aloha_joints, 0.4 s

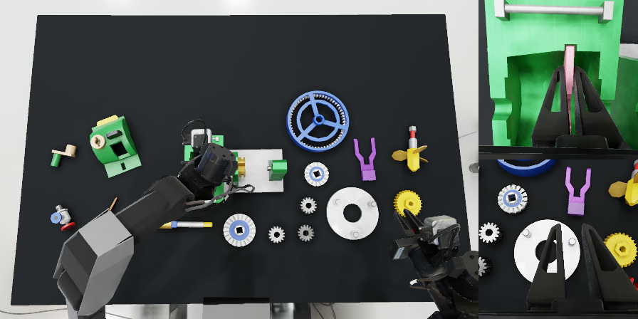R joints -15 50 -37 1 21 -8, 301 -332 194, 78 11 -62, 14 -99 0, 16. L joints -45 111 -100 30 35 -29, 431 79 88, 51 -1 -86, 2 -100 2, 6. Camera 325 3 853, 14 0 -99, 0 -100 0
[-0.781, 1.945, -1.748, 0.520, 0.609, -0.514, 0.06, -0.268, 0.870, -0.653, 0.009, 0.362, -0.144, 0.17]

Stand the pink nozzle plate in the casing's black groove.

[-0.780, 1.945, -1.738, 0.509, 0.607, -0.513, 0.20, -0.234, 0.931, -0.599, -0.093, 0.415, -0.211, 0.61]
